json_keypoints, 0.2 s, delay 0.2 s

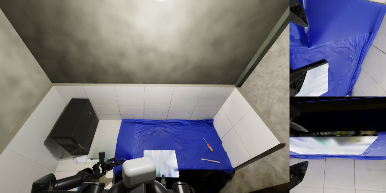R 203 -198 61, 97 0 -26, 26 0 97, 70. L 330 192 149, 58 -58 -58, -27 -80 53, 92. Camera -45 -29 1367, 70 0 -72, 1 -100 1
{"right": {"points": [87.6, -197.6, 92.2, 191.7, -197.8, 17.7, 215.1, -197.9, 104.1]}, "left": {"points": [260.9, 261.0, 218.4, 315.1, 146.6, 179.2, 345.5, 236.8, 119.3]}}

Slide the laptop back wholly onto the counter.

{"right": {"points": [106.3, -198.0, 92.8, 210.5, -198.5, 18.2, 233.9, -198.3, 105.4]}, "left": {"points": [260.9, 261.1, 218.4, 315.1, 146.7, 179.1, 345.6, 236.9, 119.4]}}
